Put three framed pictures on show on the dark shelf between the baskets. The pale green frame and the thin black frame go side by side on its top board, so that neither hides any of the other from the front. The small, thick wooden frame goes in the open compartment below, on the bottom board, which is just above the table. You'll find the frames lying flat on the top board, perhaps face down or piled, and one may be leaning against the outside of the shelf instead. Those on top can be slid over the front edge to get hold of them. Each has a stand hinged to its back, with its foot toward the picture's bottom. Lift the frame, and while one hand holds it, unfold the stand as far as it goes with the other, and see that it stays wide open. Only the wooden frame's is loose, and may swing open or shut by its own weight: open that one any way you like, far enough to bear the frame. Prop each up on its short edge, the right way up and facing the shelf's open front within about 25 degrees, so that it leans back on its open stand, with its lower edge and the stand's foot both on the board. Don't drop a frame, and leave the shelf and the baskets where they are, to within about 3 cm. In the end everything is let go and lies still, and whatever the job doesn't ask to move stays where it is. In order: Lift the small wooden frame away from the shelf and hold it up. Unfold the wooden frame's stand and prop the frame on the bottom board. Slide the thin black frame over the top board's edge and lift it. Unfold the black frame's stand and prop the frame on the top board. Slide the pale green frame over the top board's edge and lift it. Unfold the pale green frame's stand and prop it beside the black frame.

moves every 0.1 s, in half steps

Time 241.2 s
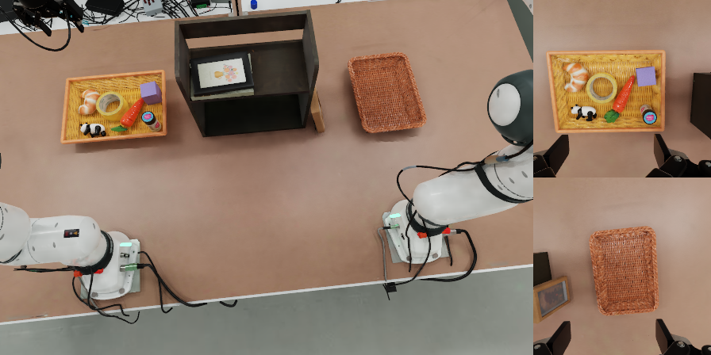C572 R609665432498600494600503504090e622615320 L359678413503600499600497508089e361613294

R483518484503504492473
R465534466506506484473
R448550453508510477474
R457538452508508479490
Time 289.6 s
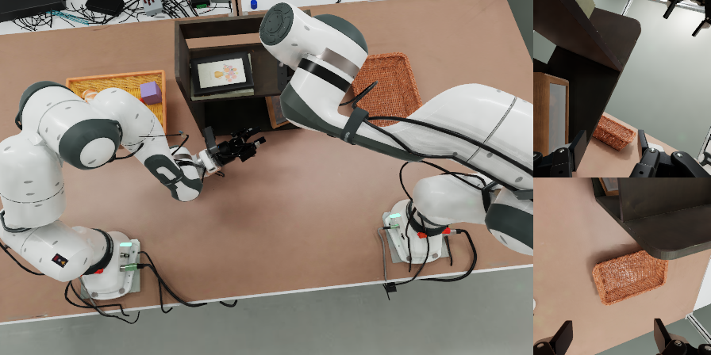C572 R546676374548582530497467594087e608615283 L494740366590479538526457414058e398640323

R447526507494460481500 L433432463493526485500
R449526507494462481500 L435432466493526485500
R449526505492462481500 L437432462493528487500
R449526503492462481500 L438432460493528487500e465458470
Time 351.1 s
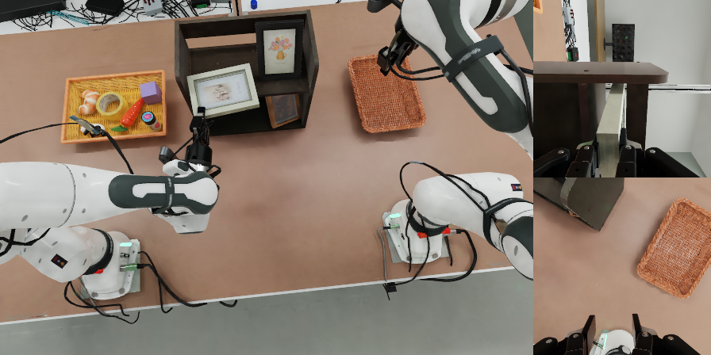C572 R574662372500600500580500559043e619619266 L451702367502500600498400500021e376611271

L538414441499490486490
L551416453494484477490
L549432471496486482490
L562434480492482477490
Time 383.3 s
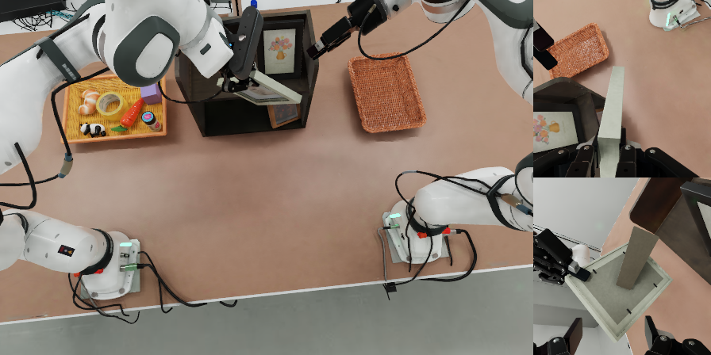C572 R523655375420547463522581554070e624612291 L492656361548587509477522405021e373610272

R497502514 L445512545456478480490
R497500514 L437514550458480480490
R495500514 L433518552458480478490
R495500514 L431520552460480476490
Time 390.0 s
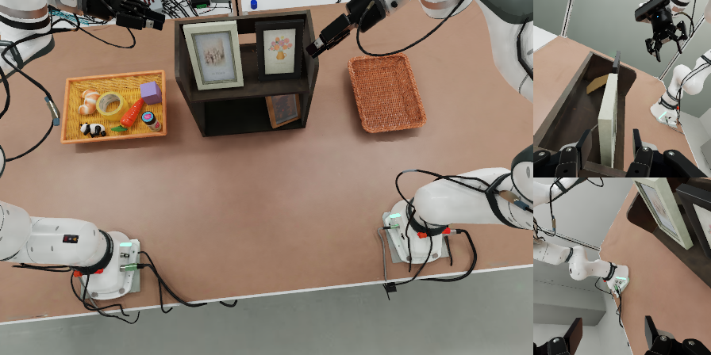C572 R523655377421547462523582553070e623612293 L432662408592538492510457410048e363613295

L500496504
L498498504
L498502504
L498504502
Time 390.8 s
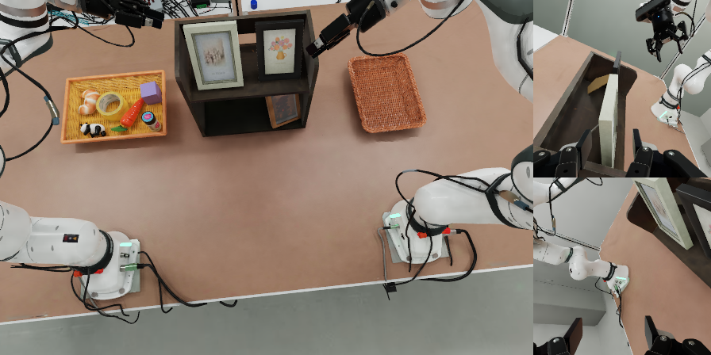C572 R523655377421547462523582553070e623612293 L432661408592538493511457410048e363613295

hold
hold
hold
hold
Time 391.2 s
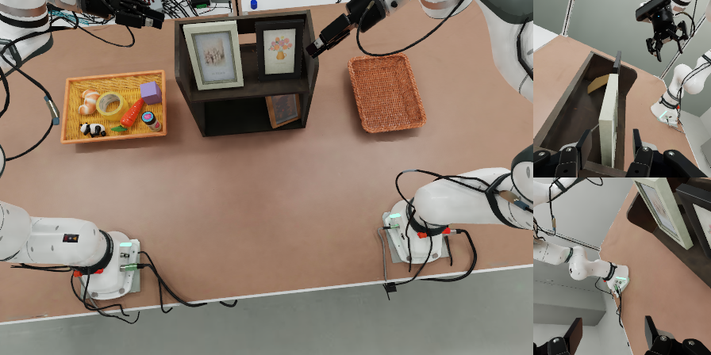C572 R523655377421547462523582553070e623612293 L432661409592538493511457410048e363613296

hold
hold
hold
hold
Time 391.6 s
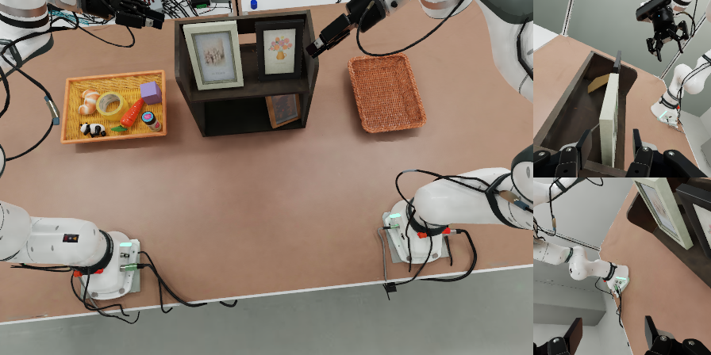C572 R523655377421547462523582553070e623612293 L432662409592539493511457410048e363613296

done
